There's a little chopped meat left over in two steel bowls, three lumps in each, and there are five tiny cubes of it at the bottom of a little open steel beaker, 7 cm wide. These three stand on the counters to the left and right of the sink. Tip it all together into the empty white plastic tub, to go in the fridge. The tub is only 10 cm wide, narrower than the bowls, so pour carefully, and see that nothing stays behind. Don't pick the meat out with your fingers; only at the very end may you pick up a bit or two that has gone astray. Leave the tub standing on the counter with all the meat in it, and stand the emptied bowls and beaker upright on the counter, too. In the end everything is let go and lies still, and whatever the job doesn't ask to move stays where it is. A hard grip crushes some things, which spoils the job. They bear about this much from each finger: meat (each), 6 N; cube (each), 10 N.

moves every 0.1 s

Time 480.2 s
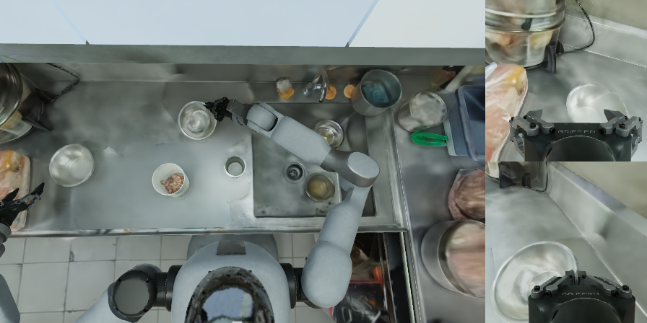C578 R467767366429558540541488591004e594711284 L322749282499562578596478518101e378687152

R514521504476508505497e495505501
R511516501479507505497e496504501
R508510500483506505497e497503500
R505506500488504504497e498503500
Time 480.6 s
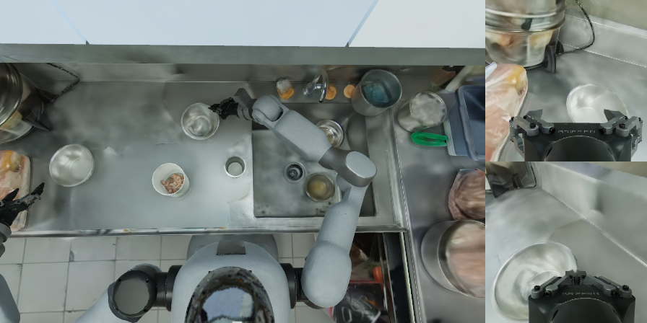C578 R471773365428563529548516586004e592712285 L322749282499562578596478518101e378687152

R502502500493502503497e499502500
R500500501497501501497e499501500
hold
hold
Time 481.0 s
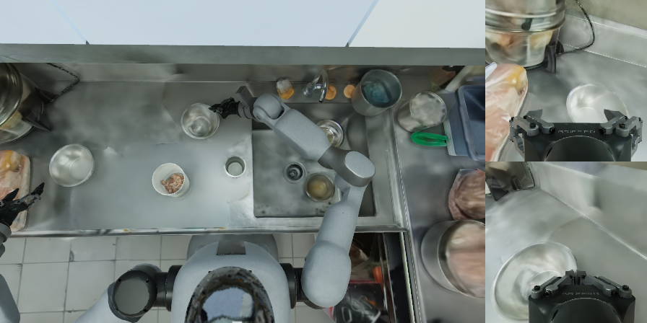C578 R471774365427563527549521585004e591713285 L322749282499562578596478518101e378687152

hold
hold
R501504500
R500508500
R500511499
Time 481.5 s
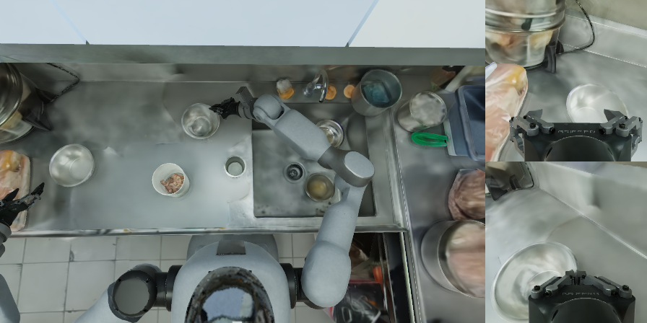C578 R472775366427563528550521584004e591713285 L322749282499562578596478518101e378687152

R500513499e499491504
R500511499e500487505
R502508501
R501503501501500500530
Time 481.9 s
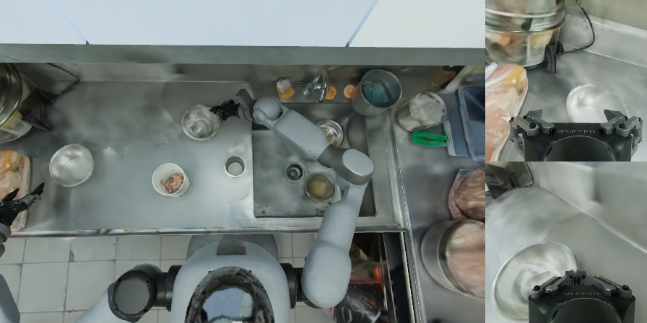C578 R471778365427562527549521585007e591711286 L322749282499562578596478518101e378687152

R501503500500500500530
R501502500500500500524
R501502500500500499508
R501502500
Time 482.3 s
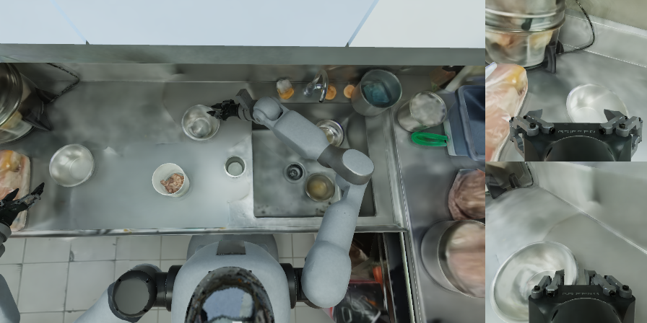C578 R471779366427562528549521584033e591711286 L322749282499562578596478518101e378687152

hold
hold
hold
R506492498
R511483496
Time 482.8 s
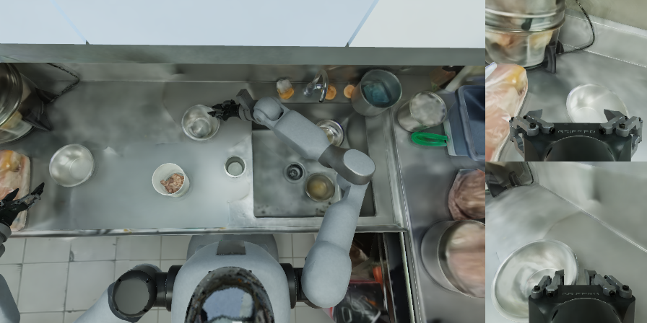C578 R473778365427563527549520585034e592709286 L322749282499562578596478518101e378687152

R517472494e521475496
R518466492e524470495
R524461491501500500540
R527457488500500500540
